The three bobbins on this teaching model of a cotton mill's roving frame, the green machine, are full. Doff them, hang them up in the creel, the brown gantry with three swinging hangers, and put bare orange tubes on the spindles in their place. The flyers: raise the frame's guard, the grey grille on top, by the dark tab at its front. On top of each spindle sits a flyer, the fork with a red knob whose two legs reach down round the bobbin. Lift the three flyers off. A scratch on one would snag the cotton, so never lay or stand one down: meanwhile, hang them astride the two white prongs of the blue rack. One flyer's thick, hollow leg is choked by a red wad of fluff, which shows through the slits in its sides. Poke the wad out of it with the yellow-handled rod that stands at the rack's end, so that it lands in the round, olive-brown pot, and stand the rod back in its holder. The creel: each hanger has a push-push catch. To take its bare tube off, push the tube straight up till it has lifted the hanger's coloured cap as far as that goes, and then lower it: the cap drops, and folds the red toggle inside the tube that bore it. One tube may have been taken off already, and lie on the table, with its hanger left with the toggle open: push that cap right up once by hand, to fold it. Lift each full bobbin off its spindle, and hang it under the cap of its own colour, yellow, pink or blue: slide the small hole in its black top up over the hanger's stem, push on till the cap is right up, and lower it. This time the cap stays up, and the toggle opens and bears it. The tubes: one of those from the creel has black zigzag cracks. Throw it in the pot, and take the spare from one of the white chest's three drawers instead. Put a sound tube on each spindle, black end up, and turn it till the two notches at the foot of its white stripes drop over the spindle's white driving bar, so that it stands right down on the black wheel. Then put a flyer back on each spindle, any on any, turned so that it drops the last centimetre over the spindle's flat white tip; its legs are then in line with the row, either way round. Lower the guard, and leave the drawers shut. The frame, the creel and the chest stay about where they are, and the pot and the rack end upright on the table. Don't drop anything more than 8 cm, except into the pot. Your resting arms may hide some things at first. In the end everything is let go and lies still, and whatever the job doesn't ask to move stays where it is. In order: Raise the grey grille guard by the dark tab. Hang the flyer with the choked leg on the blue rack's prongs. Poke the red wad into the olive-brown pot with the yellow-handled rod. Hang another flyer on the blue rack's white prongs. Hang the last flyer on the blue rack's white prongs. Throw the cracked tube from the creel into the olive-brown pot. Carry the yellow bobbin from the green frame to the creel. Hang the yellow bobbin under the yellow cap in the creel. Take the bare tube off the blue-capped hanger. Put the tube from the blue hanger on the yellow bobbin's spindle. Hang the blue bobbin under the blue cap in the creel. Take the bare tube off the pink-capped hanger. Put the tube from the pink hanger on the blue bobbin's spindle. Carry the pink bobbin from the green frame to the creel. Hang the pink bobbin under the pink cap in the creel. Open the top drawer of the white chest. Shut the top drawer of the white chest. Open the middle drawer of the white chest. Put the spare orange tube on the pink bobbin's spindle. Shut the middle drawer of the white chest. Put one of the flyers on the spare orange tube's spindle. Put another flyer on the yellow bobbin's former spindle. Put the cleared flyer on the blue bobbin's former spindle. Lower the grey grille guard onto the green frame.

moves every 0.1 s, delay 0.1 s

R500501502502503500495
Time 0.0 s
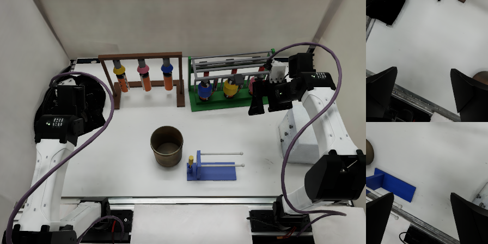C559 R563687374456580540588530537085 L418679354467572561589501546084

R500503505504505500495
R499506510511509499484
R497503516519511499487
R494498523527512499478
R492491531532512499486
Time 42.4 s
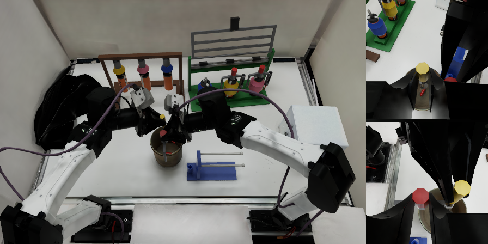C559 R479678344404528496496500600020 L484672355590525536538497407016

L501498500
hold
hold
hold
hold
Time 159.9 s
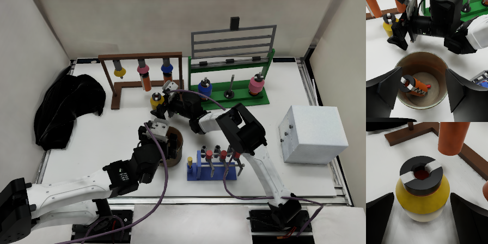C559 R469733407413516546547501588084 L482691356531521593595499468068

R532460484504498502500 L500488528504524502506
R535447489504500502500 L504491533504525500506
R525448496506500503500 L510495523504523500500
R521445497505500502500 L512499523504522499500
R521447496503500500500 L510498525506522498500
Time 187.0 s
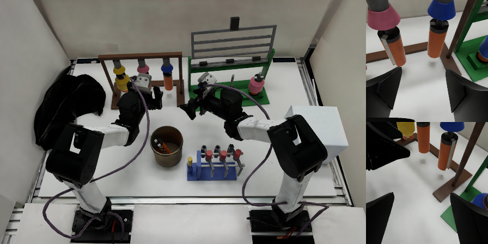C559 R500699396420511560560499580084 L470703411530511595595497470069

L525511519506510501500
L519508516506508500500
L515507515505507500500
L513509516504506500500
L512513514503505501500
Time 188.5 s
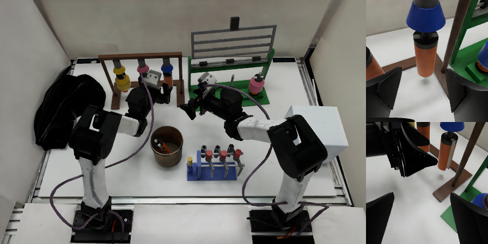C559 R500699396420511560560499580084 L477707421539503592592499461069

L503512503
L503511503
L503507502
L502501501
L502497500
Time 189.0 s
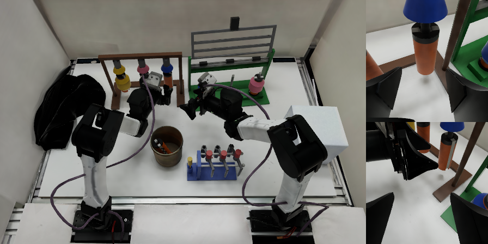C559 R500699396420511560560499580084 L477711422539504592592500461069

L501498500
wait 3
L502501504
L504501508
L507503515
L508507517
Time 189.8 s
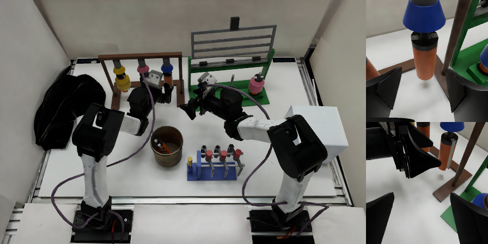C559 R500699396420511560560499580084 L478708425540501592592500460069

L508511515497500500500
L507514512496500501500
L506514509495500501500
L505513507495500501500
L504513506495499501500
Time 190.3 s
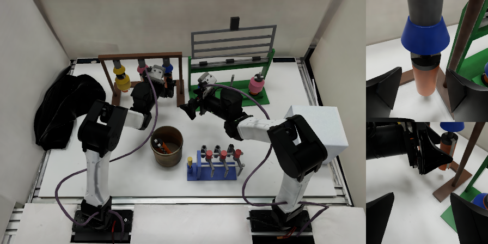C559 R500699396420511560560499580084 L480708431540499592592500460069

L503513504495499501500
L504514504495499501500
L504514505495499501500
L503513505496499501500
L503512502496499501500
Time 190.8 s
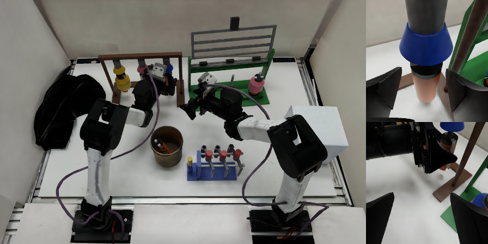C559 R500699396420511560560499580084 L481709434540499592592500460069

L502513499495499501500
L501512498495499501500
L501511498496499500500
L502510498496499500500
L502509499496500500500
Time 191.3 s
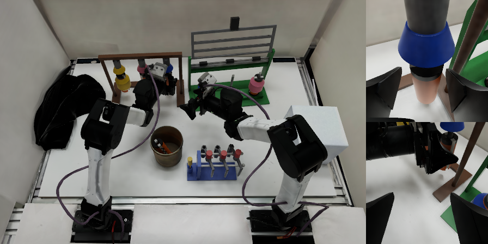C559 R500699396420511560560499580084 L482710434540501592592500460069

L502508499497500500460
L501505499498500500460
L500502500499500500460
L499500500500499500463
L499500500500499499464
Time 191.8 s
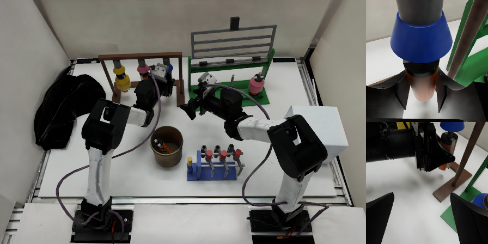C559 R500699396420511560560499580084 L482712433540503591592500460037

L499500500500499499464
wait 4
L499495500
L498491500501499501490
L499484499
L500479499
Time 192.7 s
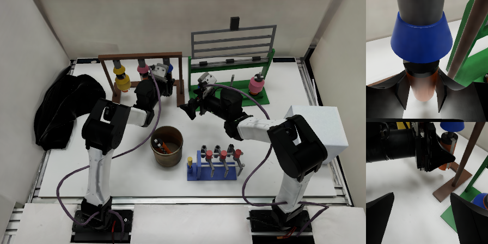C559 R500699396420511560560499580084 L482712433540503592592499460037

L500473499
L500468499
L501464500
L501460501504500500490
L501460501505500500490
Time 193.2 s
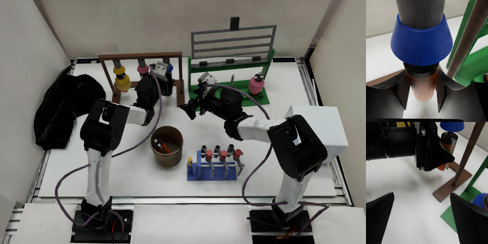C559 R500699396420511560560499580084 L482711433538508592592499461037

L501462501506501499490
L501464500506501499490
L502466501507501499490
L502466501507501499490
L502465501507501499490
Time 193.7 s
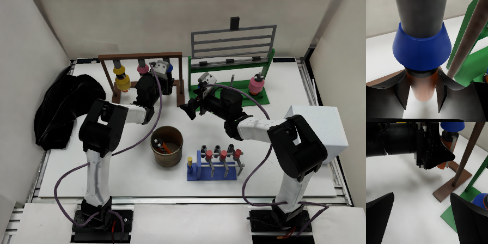C559 R500699396420511560560499580084 L482710433538509592592499462037

L502467501507501499490
L501474501506501499490
L501488500503501500490
L501492501503501500490
L501492501503500500490
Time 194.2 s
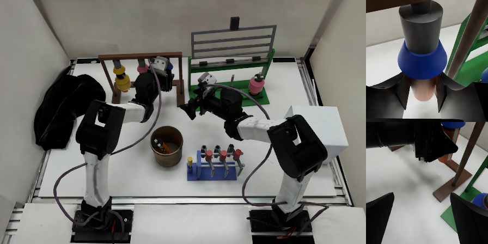C559 R500699396420511560560499580084 L482704433538506592592500462037

L500492501503500500490
L500492501503500500490
L501492501503500499490
L500492501
L500492501
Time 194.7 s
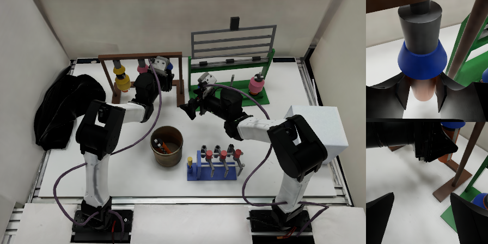C559 R500699396420511560560499580084 L482704433538506592592501462037

L501492501
L501492501
L501493501
L501492501
L501493501
L501493501
L501493501
L501499501
L500505501
L501515501
L501525500
L501534500
L500542499
L500545496
L500551494495500501490
L500556493492500502490
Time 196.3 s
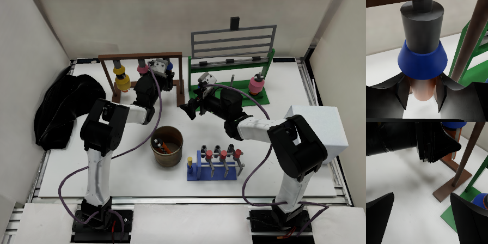C559 R500699396420511560560499580084 L482703435537494593593501463037

L499560492491501503490
L499562491489501504490
L499565490487501504490
L499568490486501505490
L499571490485501505490
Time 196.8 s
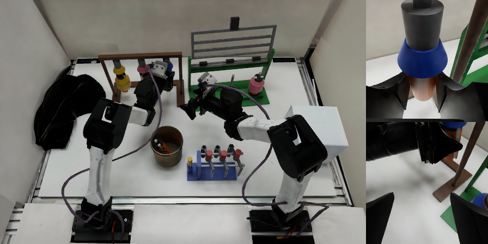C559 R500699396420511560560499580084 L483703436537489592593501463037

L499574490485501505490
L499573490484501506490
L499572489483501506490
L499570489482501506490
L498568489482501506490
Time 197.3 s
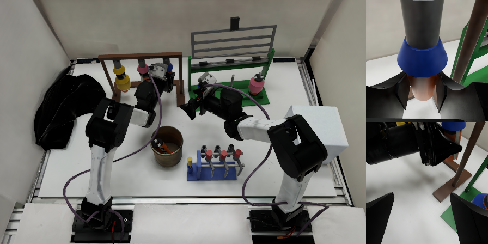C559 R500699396420511560560499580084 L483705436537487592593501463037

L498569489482501506490
L498569489482501506490
L499566490483501506490
L499555491485500505490
L499539494489500504490
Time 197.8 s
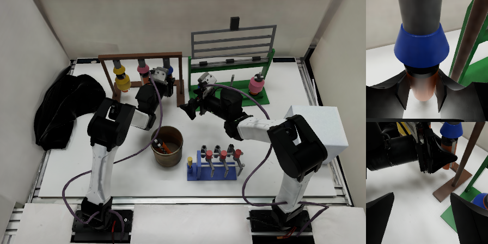C559 R500699396420511560560499580084 L483716434538495592593501462037

L499523496492500503490
L499511499495500501490
L498506499497500501490
L499503500
hold
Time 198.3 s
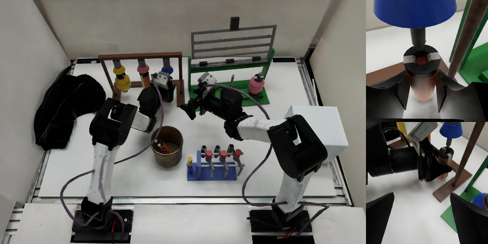C559 R500699396420511560560499580084 L483722433538503592592501462037

hold
L499497501
L499497501
L499497501
L500497501
L500497500
L500497500
L500497501
L500497501
L500497500
L500497500
L500497500
L500498500
L500498500
L490498497501491499490
L481497494500483499490
L476497483500478499490
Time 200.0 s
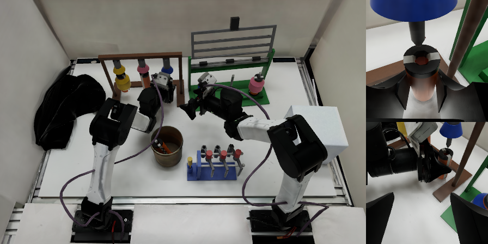C559 R500699396420511560560499580084 L481724432535505594594501465037

L478490475501475498490
L490483467502487498490
L500482463502499498490
L500480471503512498490
L500478479504519497490
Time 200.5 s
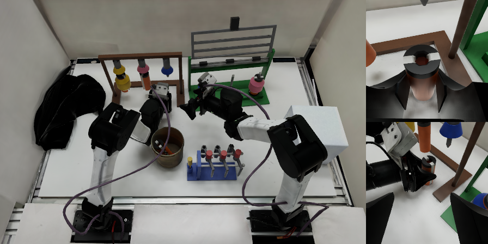C559 R500699396420511560560499580084 L478726419525509597597502475037

L502476486504526497490
L500476490505528497490
L502477489504530498490
L507479486504533498490
L509481483504534499490
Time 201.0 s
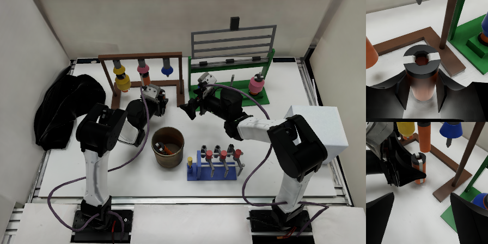C559 R500699396420511560560499580084 L476722415551506586586498449037

L509483482504535500490
L507483483504534501490
L506481485504534501490
L503481491504531501490
L500483493503529501490
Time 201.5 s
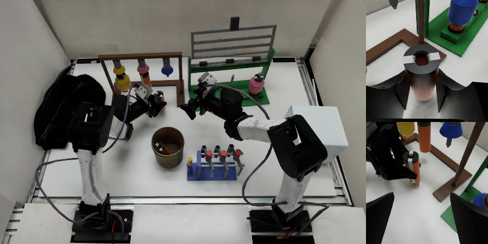C559 R500699396420511560560499580084 L476718410579503562562498421037

L498489496502522501490
L497496499500517501490
L497508501498511502490
L496518504497507502490
L496526505496503502490
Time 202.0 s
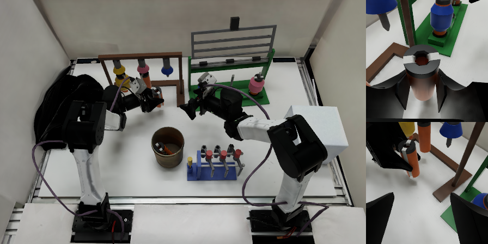C559 R500699396420511560560499580084 L475714409589501545545502411037

L495528505496501501490
L496523506
L496513507
L496508507
L496506508
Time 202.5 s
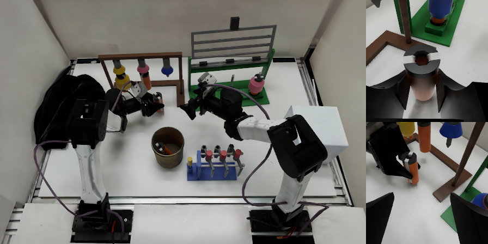C559 R500699396420511560560499580084 L474722409590504544544498410037

L496508508
L496511507
L496512507
L496509507
L497506507
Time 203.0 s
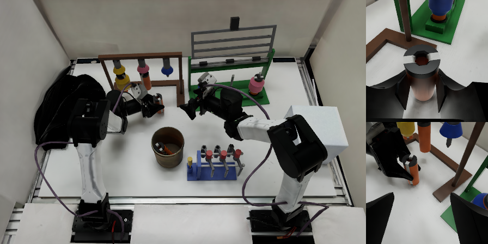C559 R500699396420511560560499580084 L474724409590503544544498410037

L497503507
L497502507
L496502507
L497503507
L497503506
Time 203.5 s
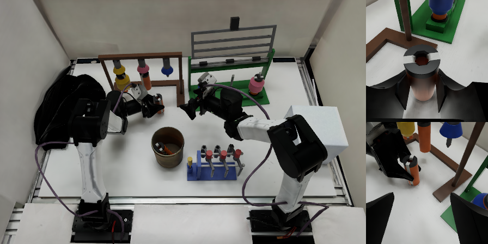C559 R500699396420511560560499580084 L474724410590503544544499410037

L498504503
L499503501
L500502500
hold
hold
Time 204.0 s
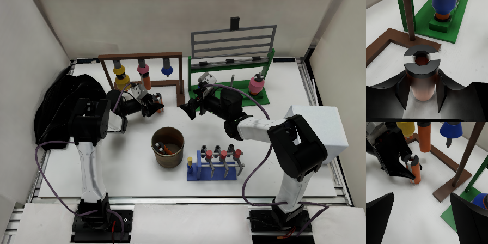C559 R500699396420511560560499580084 L474725411590503544544500410037

L500502499
hold
hold
hold
hold
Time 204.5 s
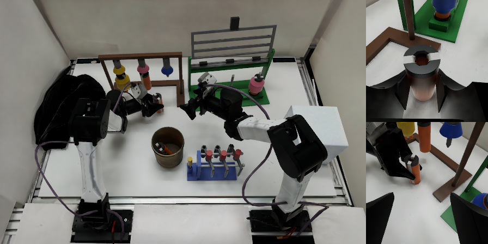C559 R500699396420511560560499580084 L474725411590503544544499410037

L500500500500500500532
L500500500500500500532
L500500500500500500530
hold
hold
hold
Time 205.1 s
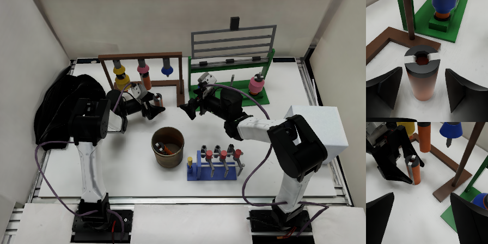C559 R500699396420511560560499580084 L474725411590503544544499410068

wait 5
R495504501500496498500 L496498496500501500500
R490507502500493497500 L493497492500502500500
R477515503499487495493 L484494486
R467524502497481492492 L477491481501502500500
R461533500496478492487 L471486477501500500500
R461538496496478493492 L469476478503498500500
R464536491496479495495 L473470482504497500500
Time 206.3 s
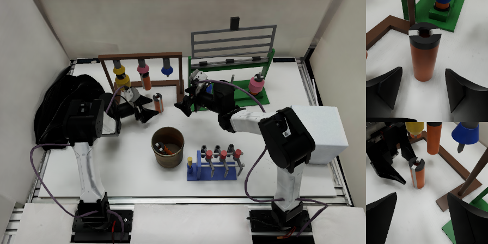C559 R491705401413516546547497588071 L464726406589505545546496411068

R465537493497480497500 L476466481504494500500
R468533497499481499500 L480469480503492500500
R472529502500484500500 L483474479502491500500
R479525504500487501500 L486476483502492501500
R485518505501489501500 L488480487502493500500
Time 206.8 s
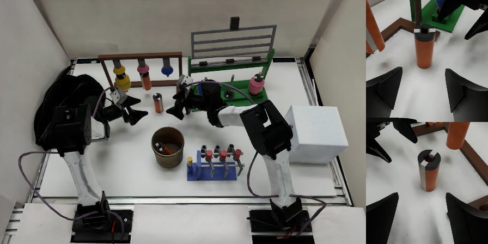C559 R481719402407519530530500595071 L455717400586503552552498414068

R489511506502491502500 L490484489501494500500
R492507506503493502500 L492488490500494500500
R494506504502494501500 L494491491499495500500
R496505504502495501500 L496491492500495500500
R497504506502497501500 L496492493500496500500
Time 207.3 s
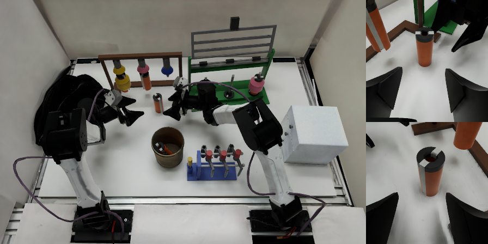C559 R477723404404518523524500597071 L453713397583503555555500417068

R499505507 L496494492499496500500
R499507508 L496493493499496500500
R499506507 L497493493500496500500
R499504505 L498493494500497500500
R500502502 L498496495
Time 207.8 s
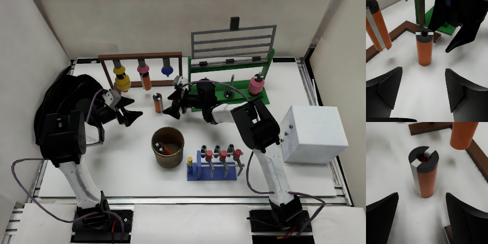C559 R477724407404517523524500597071 L452712396583503556556500417068

L498496496
L498496496
R499502500 L499496496
R500503500 L499496496
R500502500 L499497498
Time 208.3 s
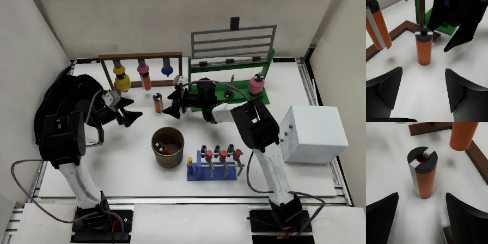C559 R477724407404517522522499598071 L452711395582503557557500418068

hold
hold
L500502500
hold
hold
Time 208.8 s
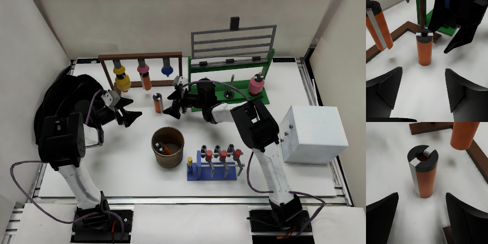C559 R477725407404517522522499598071 L451711395581503558558500419068

hold
R496500502500501500500
R492501505499502500500
R485502506
R483505507498503500500
R483508505497503499500
R482510500496502498500
R483509498495501498500
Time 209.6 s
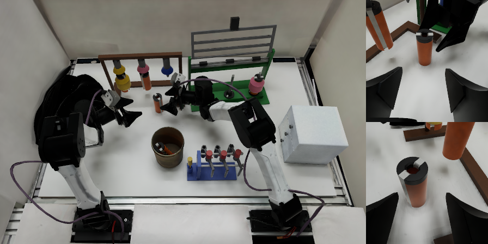C559 R473723411404514523523496597071 L451711395581503558558500419068

R485508498495501498500
R487508498495502499500
R488509498495502499500
R487510497495501499500
R488509496495501499500
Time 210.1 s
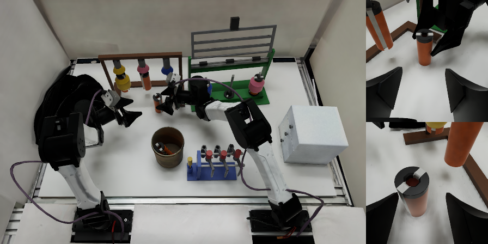C559 R469724412404514523522496597071 L451711395581503558558500419068

R491507496495501498500
R494507495495501498500
R495506496495501499500
R496505496496501499500
R496506496496501499500
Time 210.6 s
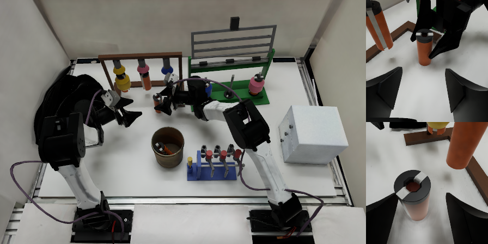C559 R468724412404515522522496598071 L451711395581503558558500419068

R496505496496501499500
R497505496497501499460
R498503498498501499460
R500502500499501500460
R502501501500500500464
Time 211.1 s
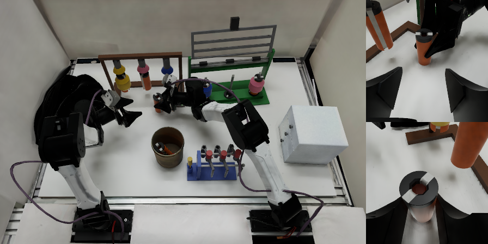C559 R466726411404516522523499597038 L451711395581503558558500419068

R502501501500500500464
R501501501500500500464
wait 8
R500495501
R499490500
R501478501500502500490
R503466503500503500490
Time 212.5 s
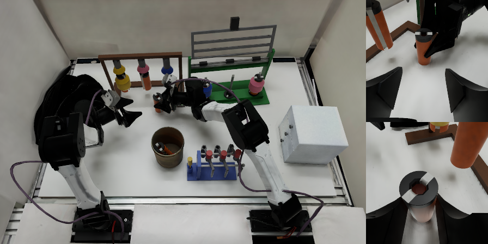C559 R466726411404516522523500597038 L451711395581503558558500419068

R513457501500509499490
R522449499500514499490
R536437494501520499490
R546426493504523501490
R535435497506518502490
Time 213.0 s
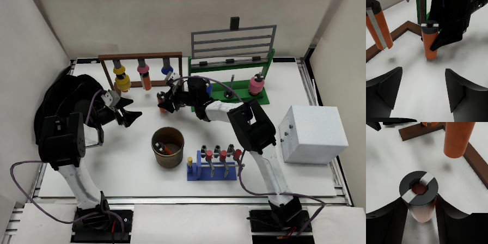C559 R474719408410524536537503593038 L451711395581503558558500419068

R539436499506519503490
R546443500505520502490
R561450497502524501490
R567441500503525501490
R549445503505519502490
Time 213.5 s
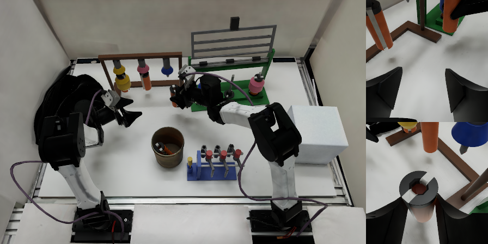C559 R491704407421524556558501581038 L451711395581503558558500419068

R542451504505517502490
R539464502503515502490
R543474499500516500490
R547471500500517501490
R550462503502519502490
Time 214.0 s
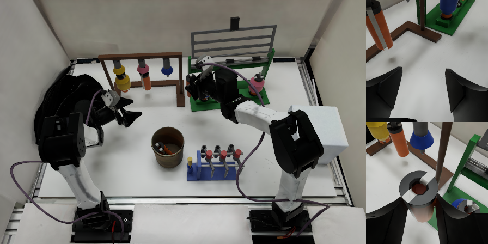C559 R505693410433523571573500569038 L451711395581503558558500419068

R550459505503519502490
R549463505503519502490
R549468505502519501490
R546471506502518502490
R547471508502519502490
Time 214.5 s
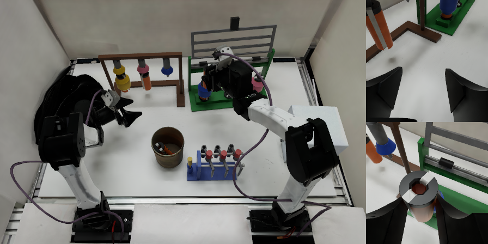C559 R522685414451523584586500551038 L451711395581503558558500419068

R547468511504520502490
R541466510505518502490
R538463513507518503490
R534462514508516503490
R531464514508515503490
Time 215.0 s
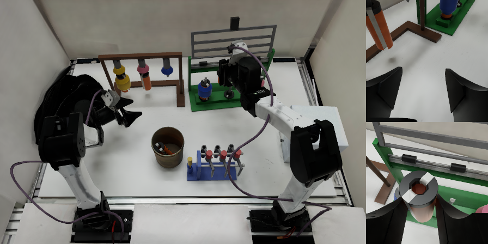C559 R536683420469525592595500532038 L451711395581503558558500419068

R526469511507512503490
R521476511506510502490
R516483510505508502490
R513486510504507502490
R511488510504506501490
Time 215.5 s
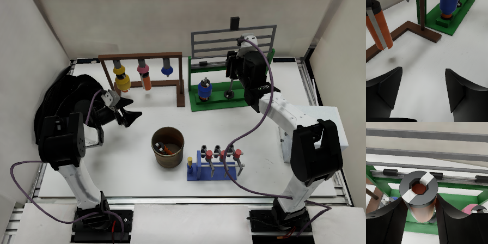C559 R543679424480522596598500521038 L451711395581503558558500419068

R511487509504506501490
R509485507505504501490
R508485507505504502490
R507485508505503502490
R505484508505503502490
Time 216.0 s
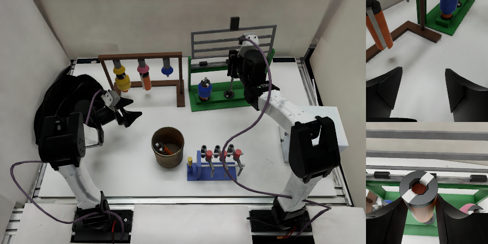C559 R546681426484523596599500517038 L451711395581503558558500419068

R504483506505502501490
R504482504506502501490
R503481502506501501490
R503482502506501501490
R503482502506501501490
R503482502506501501490
